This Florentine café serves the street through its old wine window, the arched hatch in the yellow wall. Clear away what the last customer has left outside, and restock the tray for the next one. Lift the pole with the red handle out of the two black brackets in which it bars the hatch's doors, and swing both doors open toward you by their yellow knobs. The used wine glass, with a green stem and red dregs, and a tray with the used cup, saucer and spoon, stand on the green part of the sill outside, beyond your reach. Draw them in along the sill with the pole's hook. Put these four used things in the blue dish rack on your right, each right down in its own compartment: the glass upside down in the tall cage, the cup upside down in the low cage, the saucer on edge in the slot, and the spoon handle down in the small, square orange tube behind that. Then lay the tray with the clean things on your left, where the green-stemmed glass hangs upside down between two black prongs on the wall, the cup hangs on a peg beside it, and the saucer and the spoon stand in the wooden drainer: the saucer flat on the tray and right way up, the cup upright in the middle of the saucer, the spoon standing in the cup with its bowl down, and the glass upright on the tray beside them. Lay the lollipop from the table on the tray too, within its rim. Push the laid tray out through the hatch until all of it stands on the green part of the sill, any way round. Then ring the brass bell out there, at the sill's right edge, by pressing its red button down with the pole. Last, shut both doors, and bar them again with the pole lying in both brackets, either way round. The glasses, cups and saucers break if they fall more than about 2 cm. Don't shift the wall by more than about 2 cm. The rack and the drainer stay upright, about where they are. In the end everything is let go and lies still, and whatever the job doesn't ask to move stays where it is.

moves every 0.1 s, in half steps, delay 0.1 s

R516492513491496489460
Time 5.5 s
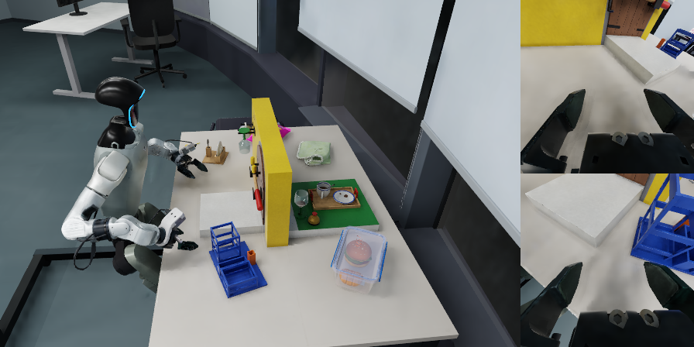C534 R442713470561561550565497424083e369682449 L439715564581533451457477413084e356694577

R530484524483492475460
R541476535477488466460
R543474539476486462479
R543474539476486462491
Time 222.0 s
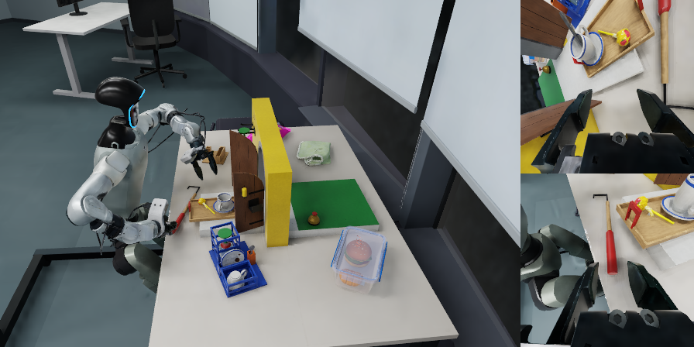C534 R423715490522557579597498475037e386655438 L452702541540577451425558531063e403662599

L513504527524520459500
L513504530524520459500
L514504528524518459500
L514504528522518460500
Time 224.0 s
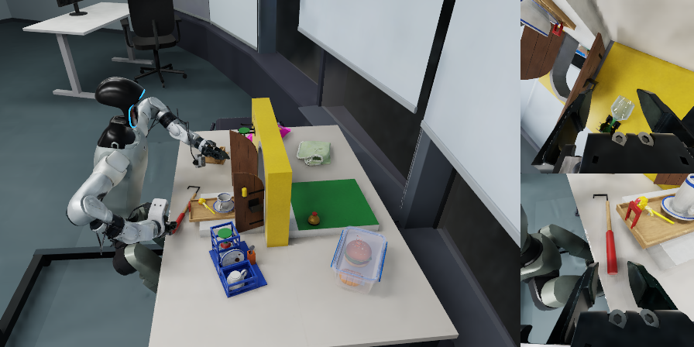C534 R423715490522557579597498475037e386655438 L467696566586525456531543585063e390660602

L522476538525514460500
L523474539524514459500
L524470541525514457500
L526466542525512457500
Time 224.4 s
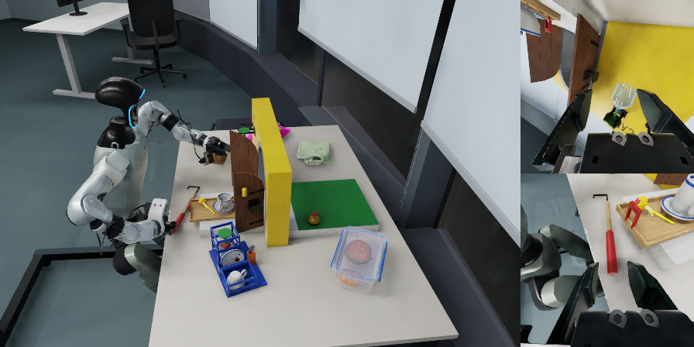C534 R423715490522557579597498475037e386655438 L471692572586511450547524585063e392664602

L526464542527512459500
L526462542525512457500
L517474531518508473500
L507486521511502486500
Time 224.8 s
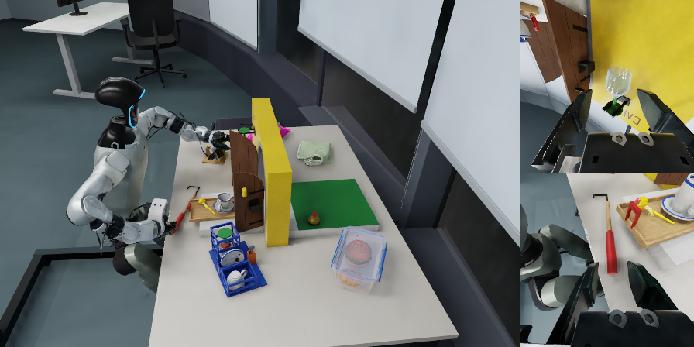C534 R423715490522557579597498475037e386655438 L475687577583497444556503583063e395669600

L500492511506500494500
L501494510
L501496507
L501496507
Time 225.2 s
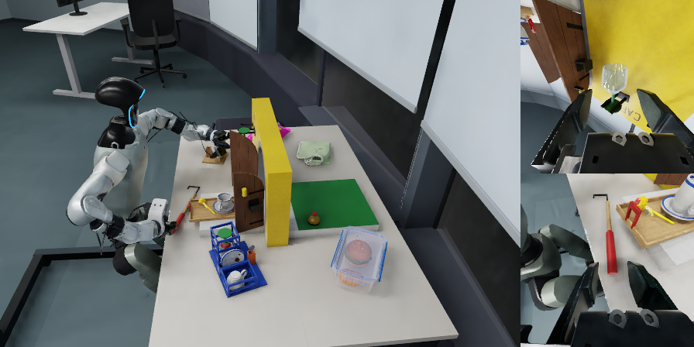C534 R423715490522557579597498475037e386655438 L475687577582497444557500583063e396670600

L501496504
L501498504
hold
hold
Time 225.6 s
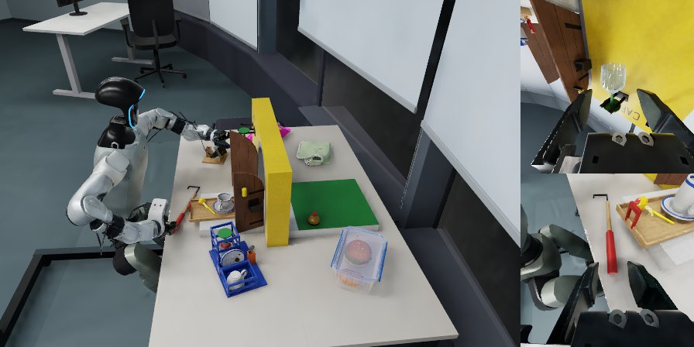C534 R423715490522557579597498475037e386655438 L475687578583497444556499583063e396670600

hold
hold
L514496489
L527494481500500497500
L528498480
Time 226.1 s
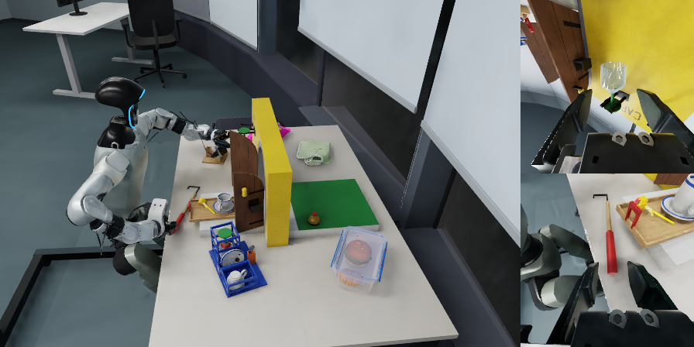C534 R423715490522557579597498475037e386655438 L477685576582495443557498582063e397670599

L524506484
L520506489
L518506487
L517508489
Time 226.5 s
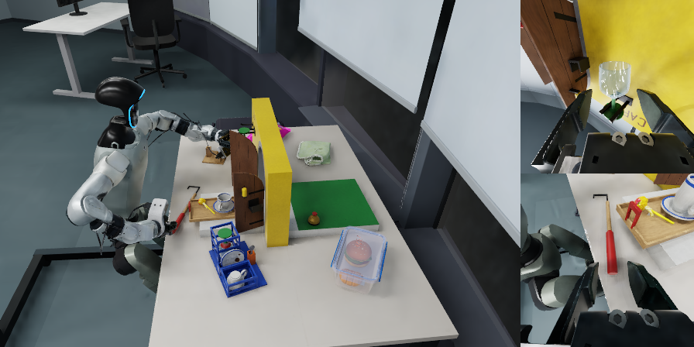C534 R423715490522557579597498475037e386655438 L481684574582495443557498582063e400671598

L513508490
L513506490
L513504490
L514504489
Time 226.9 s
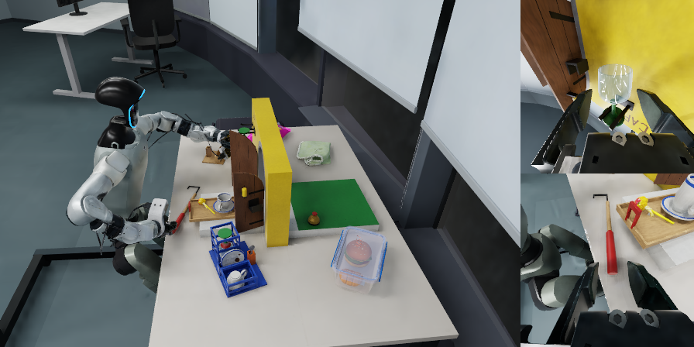C534 R423715490522557579597498475037e386655438 L483684572582495443556498582063e402672597

L510506493499500501460
L504506496499500501460
L501504499499500501460e506492500
L500504497500500503460e504492501
